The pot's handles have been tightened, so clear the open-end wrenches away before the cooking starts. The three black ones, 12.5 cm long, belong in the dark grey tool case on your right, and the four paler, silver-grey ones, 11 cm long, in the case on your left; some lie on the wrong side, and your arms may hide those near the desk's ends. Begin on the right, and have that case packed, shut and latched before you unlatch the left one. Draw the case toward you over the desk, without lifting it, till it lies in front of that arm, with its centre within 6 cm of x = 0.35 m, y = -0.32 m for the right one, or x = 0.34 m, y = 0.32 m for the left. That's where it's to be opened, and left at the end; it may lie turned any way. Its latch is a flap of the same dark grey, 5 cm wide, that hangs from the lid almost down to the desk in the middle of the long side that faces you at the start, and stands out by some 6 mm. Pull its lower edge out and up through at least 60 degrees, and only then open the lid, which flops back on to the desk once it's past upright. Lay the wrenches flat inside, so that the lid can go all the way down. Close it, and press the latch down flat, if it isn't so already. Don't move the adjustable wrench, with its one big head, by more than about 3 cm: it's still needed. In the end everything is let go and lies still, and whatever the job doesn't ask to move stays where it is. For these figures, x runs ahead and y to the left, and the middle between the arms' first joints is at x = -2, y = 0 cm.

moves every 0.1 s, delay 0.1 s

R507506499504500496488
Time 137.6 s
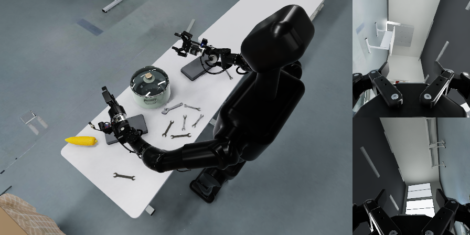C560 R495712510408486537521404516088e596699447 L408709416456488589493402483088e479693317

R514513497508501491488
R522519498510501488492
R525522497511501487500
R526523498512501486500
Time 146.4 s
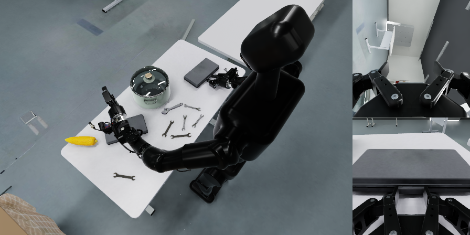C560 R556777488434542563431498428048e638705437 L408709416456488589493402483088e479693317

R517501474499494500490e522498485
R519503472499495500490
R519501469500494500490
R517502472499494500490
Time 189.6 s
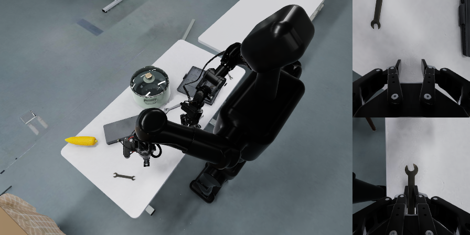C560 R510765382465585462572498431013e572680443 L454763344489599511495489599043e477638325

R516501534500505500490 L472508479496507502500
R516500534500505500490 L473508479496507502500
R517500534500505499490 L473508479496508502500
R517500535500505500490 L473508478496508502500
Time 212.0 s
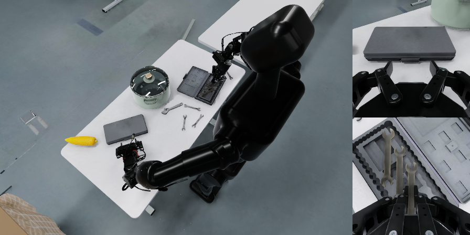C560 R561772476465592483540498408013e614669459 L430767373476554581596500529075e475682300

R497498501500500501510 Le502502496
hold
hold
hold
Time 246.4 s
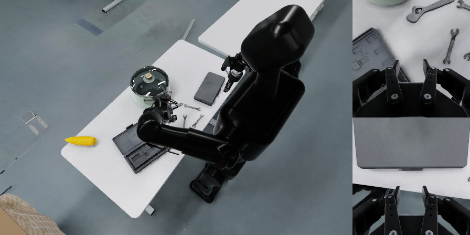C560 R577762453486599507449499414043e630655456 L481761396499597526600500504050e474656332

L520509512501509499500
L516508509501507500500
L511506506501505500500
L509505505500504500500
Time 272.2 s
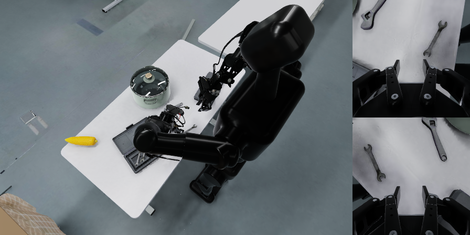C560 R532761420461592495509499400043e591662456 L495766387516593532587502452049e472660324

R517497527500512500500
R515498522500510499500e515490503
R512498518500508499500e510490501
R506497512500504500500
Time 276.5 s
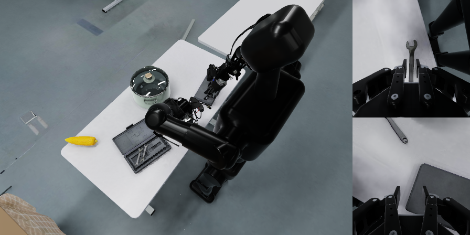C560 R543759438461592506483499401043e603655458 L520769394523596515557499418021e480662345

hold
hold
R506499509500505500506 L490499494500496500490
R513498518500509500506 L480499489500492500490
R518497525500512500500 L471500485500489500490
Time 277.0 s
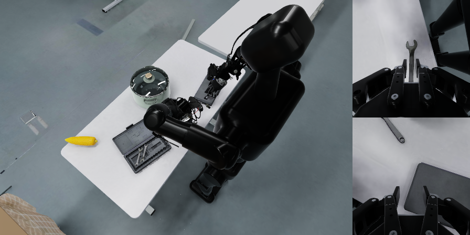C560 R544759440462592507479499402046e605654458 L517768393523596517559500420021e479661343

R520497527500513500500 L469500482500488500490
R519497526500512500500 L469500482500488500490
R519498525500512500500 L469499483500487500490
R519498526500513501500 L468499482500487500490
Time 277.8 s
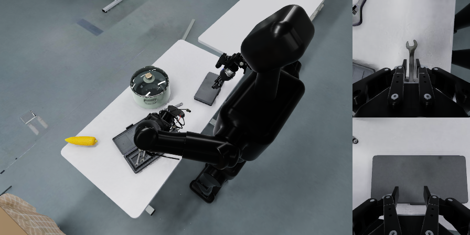C560 R559757459466592519449499414048e620651457 L494767382517596523581500442021e472658325

R517500526500512500500 L466500481499487500490
R513501515500508500500 L480500489500492500490
R512502515500508500500 L479500489500492500490
R517504521500510500500 L474500485500490499490
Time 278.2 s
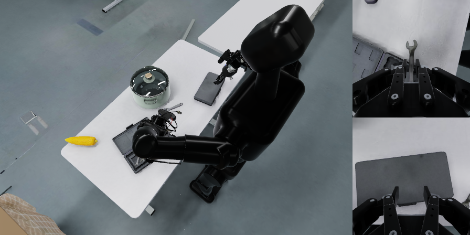C560 R563757467468592524438499421048e624650456 L483767377513596525589500454021e471657318

R521504526500512500500 L466500481500487500490
R513503515500508500500 L480500488500492500490
R513504516500508499500 L480501488499492500490
R518507523500511499500 L474501485500489500490
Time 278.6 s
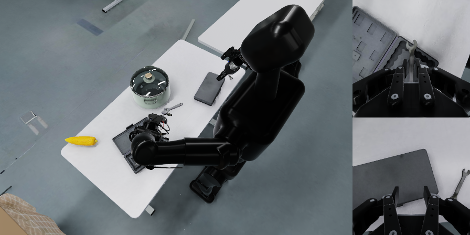C560 R570758475471592528428499430048e627651456 L473766372510596527594499466020e471657312

R520507526500512500500 L468501482500487501490
R521509526500513500500 L478508486500491500490
R522510527500514500500 L485514491500495500490
R520510524500512500500 L491516492499496500490
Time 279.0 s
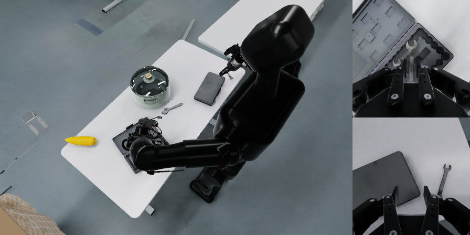C560 R577761485477592532417499444048e628652456 L462768367506596528598500480020e471658309

R519510524500511500500 L496513496
R520511526499513500500 L499510499
R519511524500512499500 L500508500
R516510521500510499500 L500505500500500500514
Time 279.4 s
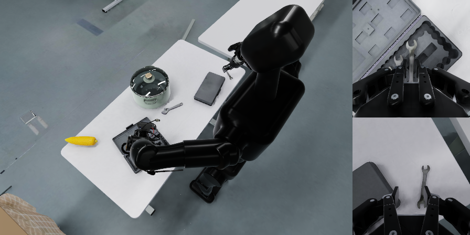C560 R586765496483592536408499460048e628655456 L461773365505596528598500482020e471661310

R514510519500509500500 L500502500500500500513
R509506511500505500500 L500500500500500500511
R503503501 L500491500
R499501498 L500484500
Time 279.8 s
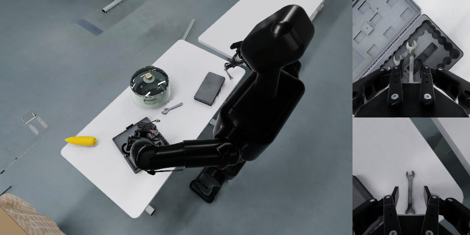C560 R591767503487592538405499469048e627657457 L461773365505596528598500482032e471661310

L499483500
L499490500
L499492500
L500491499
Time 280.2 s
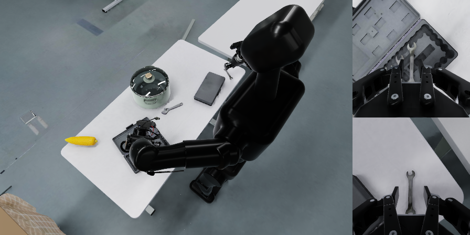C560 R590767502487592538405499469048e627657457 L461768366505596528598500482032e471658308

L500491499
L500492499
L500492499
L500492500
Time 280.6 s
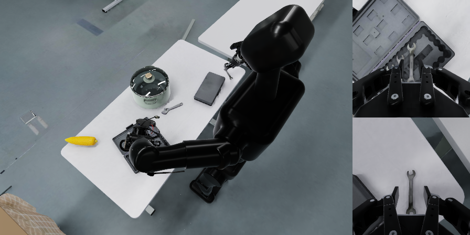C560 R590767502487592537405499469048e627657457 L461765366505596528598500482032e471656307

L500493500
L500496500
hold
hold
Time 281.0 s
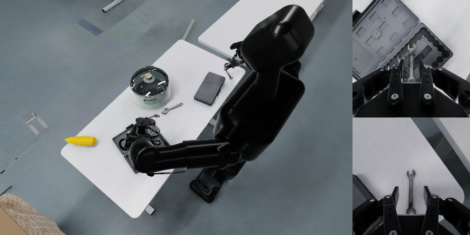C560 R590767502487592537405499469048e627657457 L461763366505596528598500482032e471654306

hold
R500512500
R500524499
R501525497
R500521497
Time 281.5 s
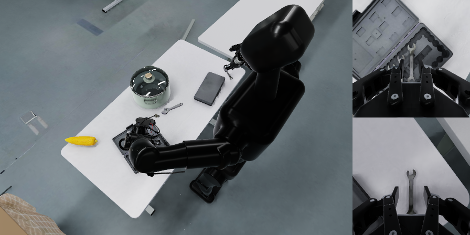C560 R590773502487592538405499470048e624661458 L461762366505596528598500482032e471654306

R500513499
R500509499
R500504500500500500460
R500501500500500500460
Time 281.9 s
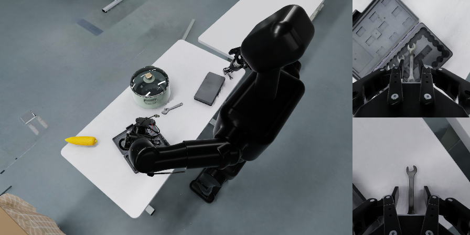C560 R590778502487592537405499469042e622664459 L461762366505596528598500482032e471654306

R500500501500500500464
R500500501500500500480
R500500501500500500480
R500500501500500500480
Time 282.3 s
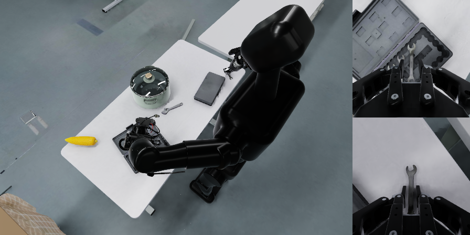C560 R590778502487592537405499469020e622664459 L461762366505596528598500482032e471654306

R500487500
R500475500
R499467503
R499466504
R499479504
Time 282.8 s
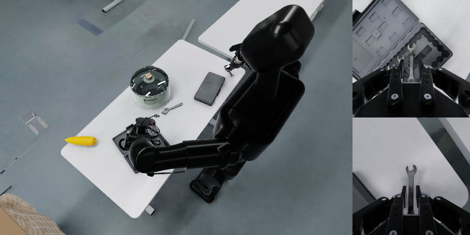C560 R590769501488592536405499469020e625659458 L461762366505596528598500482032e471654306

R500492504
hold
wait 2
R496499492500496500490
R490499485500493500490
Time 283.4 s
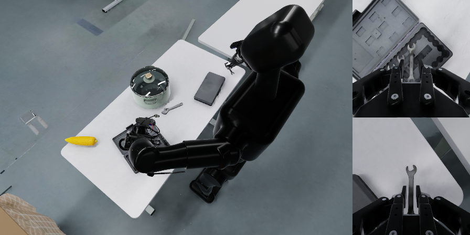C560 R590766501487592537405499468020e628656457 L461762366505596528598500482032e471654306

R484499477500490500490
R481499472500487500490
R483500475500488500490
R483500476500489500490
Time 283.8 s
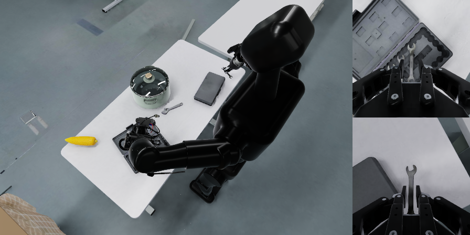C560 R583766492481592535411499454020e627655457 L461762366505596528598500482032e471654306

R481500472500487500490
R481499473500487501490
R482499473500488501490
R481500471500487500490
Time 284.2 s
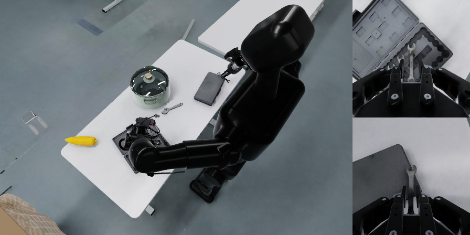C560 R576765481475592531421499439020e626654457 L461762366505596528598500482032e471654306

R481500473499488500490
R481500473500488500490
R480500471500486500490
R482500472499487500490
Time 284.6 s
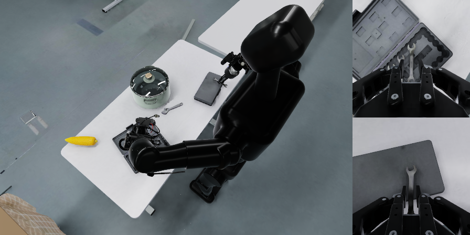C560 R569765470470592526433499426020e622655458 L461762366505596528598500482032e471654306

R482500473500487500490
R481500470500486500490
R482500472500488500490
R481500473500488500490
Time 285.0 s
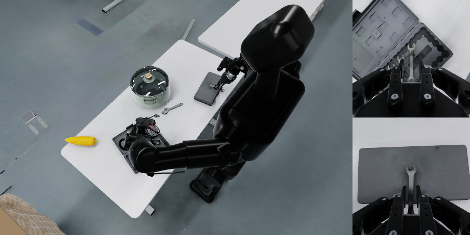C560 R561766459466592519448499414020e617655458 L461762366505596528598500482032e471654306

R478499470500486500490
R481499472500487500490
R481499472500487500490
R480500470500486500490
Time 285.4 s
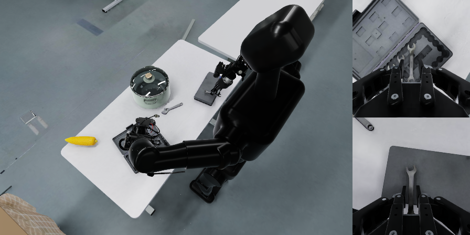C560 R554765448463592513464499407020e609656459 L461762366505596528598500482032e471654306

R480500471500487501490
R481500471500487500490
R480499469500486500490
R480499472500487501490
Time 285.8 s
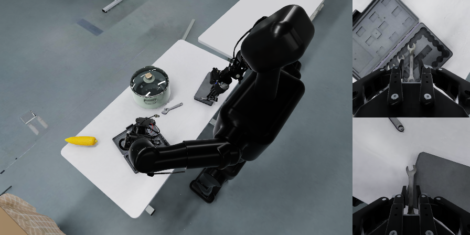C560 R546765436461592506483499402020e601658458 L461762366505596528598500482032e471654306

R481500473500487500490
R480500471500486500490e471499491
R480499472500487501490e472498490
R481499472500486500490
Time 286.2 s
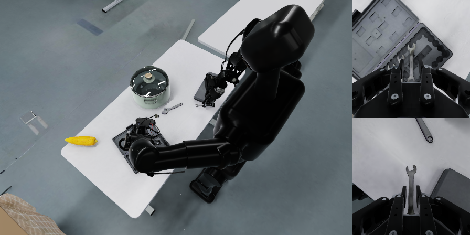C560 R539765425461592498501499400020e591658455 L461762366505596528598500482032e471654306

R480499470500485500490
R480499472500487501490
R481500472500488500490
R480500470500486500490
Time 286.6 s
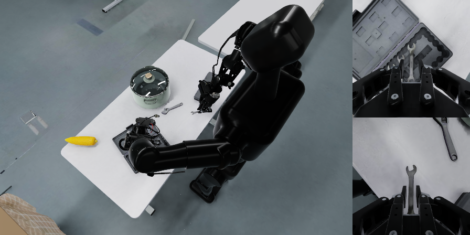C560 R531765414462592491520498402020e581659451 L461762366505596528598500482032e471654306

R481499472500487501490
R482499472500487501490
R480500469500486500490
R481500472500487500490
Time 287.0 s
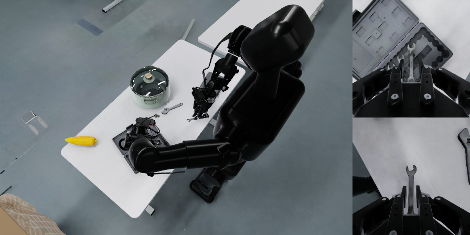C560 R524765403464592484538498408020e573660446 L461762366505596528598500482032e471654306

R483507475500488501490
R484515476501489501490
R492524483500494500490e492529492
R499529491e500534499
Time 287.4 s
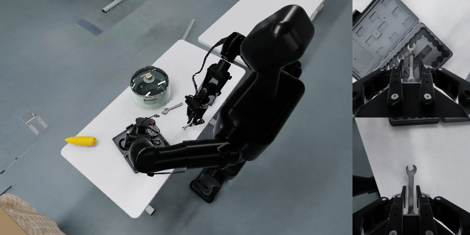C560 R517769394466592479552500415020e566664440 L461762366505596528598500482032e471654306

R503525497
R502517497
R501508498500500499514 L509498506500503500517
R501503498500500499514e506510504 L519497513500505500517
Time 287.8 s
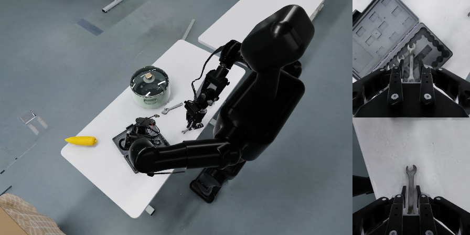C560 R517777393467592479553499415021e566672439 L461762366505596528598500482035e471654306

R500491499500500500511e509503509 L526497520500507500510
R501483502 L530497522501508500500
R500479502 L529497522501508500500
R503479511500503501511 L529500521500508499500
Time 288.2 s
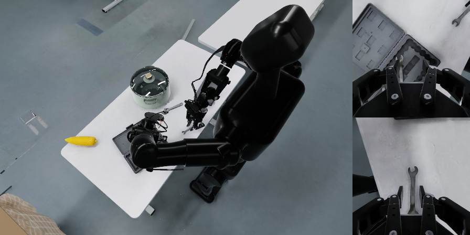C560 R517773392468592478553499415033e568672442 L472761372508596527596500473048e471654311

R508480519500507500511 L529502522500508500500
R510481523500509500507e522490519 L530503522500508500500
R512487527500511501500e526494520 L530505521500508500500
R517494531500513500500 L528507521501508500500
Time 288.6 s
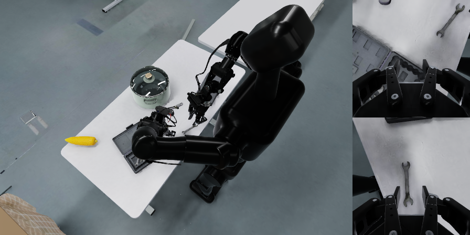C560 R521765399465592481545499411043e574667447 L483762380510596526593500463048e471656318

R520497533500513499500 L529508520501508499500
R512498522500508500500 L519505512500505499500
R513498522500509500500 L513504509500503500500
R516496527500511500500 L512505510500503500500
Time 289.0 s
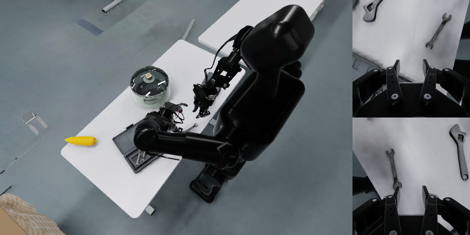C560 R527764410463592487531499405043e584665453 L493765386513596525589500455048e472658325

R520496533500513500500 L516506511500504500500
R512497522500509500500 L510504507
R513498521500509499500 L505502503
R516497527500511500500
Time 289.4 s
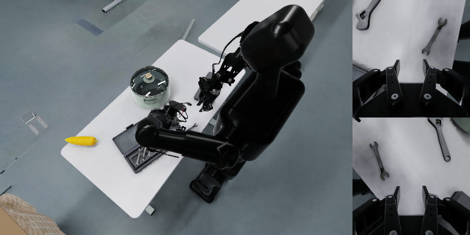C560 R533762419461592492517499402043e593662456 L497766389514596524587500451048e473660329

R519496533500513500500
R513498522500509500500
R512498521500509500500
R514497522500509500500
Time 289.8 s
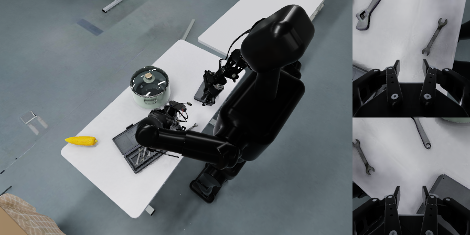C560 R539761429460592498503499400043e601660458 L497766389514596524587500451048e473660329

R514497524500509500500
R511498519500508500500
R509499514500506500500
R508499511500505499500
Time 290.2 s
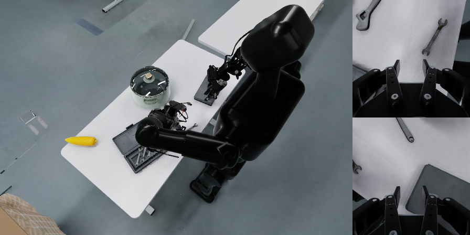C560 R543760437460592502492499400043e608658459 L497766389514596525587500452048e473661329

R507499509500504499500
R505499508500503500500
R504499507500503500500
R504499507500503500500
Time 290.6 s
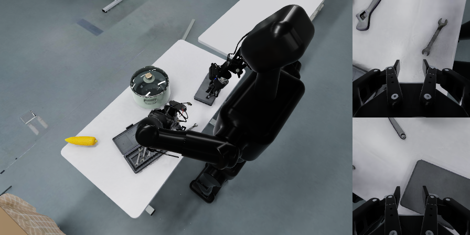C560 R546759440461592504487499401043e611658459 L497766389514596525587500452048e473661329

R504499507500503500500
R504499507500503500500
R502499504
hold
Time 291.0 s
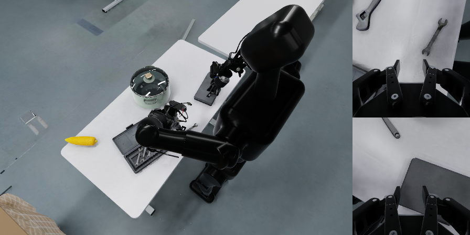C560 R547759443461592506483499401043e613657459 L497766389514596525587500452048e473661330

hold
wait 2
L511503504500507500500
L522505507500513500500
L530507509500517499500
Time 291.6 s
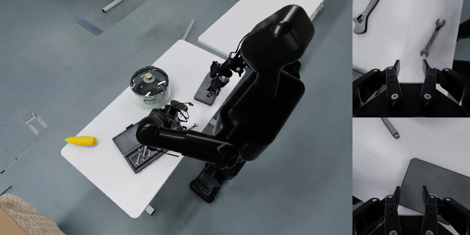C560 R547759443461592506483499401043e613657459 L500767390515596524584500446048e474661332

L531508510500519500500
L532509511500520500500
L533508511500520500500
L526514508500516500500
